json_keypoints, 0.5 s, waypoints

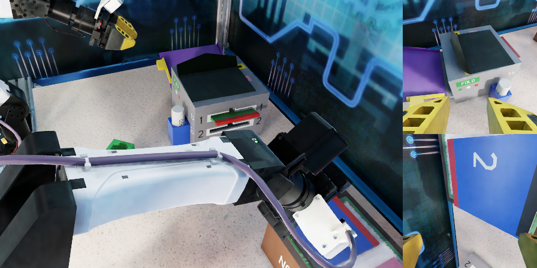R 497 -275 178, 66 7 -75, -75 -1 -66, 90. L 330 267 261, 84 -34 -42, -37 -93 0, 33. Camera 160 -514 658, 32 67 -67, 91 -41 3
{"right": {"points": [418.3, -284.0, 267.7, 538.5, -274.4, 213.9, 455.6, -275.9, 141.3]}, "left": {"points": [229.1, 306.8, 311.0, 320.6, 241.9, 261.0, 340.2, 291.2, 260.8]}}

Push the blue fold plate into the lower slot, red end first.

{"right": {"points": [398.5, -300.8, 262.1, 513.7, -301.6, 197.2, 423.4, -302.0, 132.2]}, "left": {"points": [229.2, 306.8, 311.2, 320.5, 241.1, 261.2, 340.5, 291.7, 261.1]}}
